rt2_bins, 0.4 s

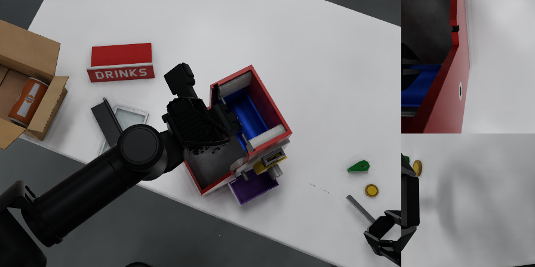R 436 -249 48, 23 58 -78, -92 39 1, 60. L 483 117 117, 40 -30 -86, 69 -52 50, 6. Camera 217 66 1075, 23 11 -97, 42 -91 0

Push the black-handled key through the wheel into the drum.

0 119 144 143 126 126 121 138 128 128 128 128 128 128 255
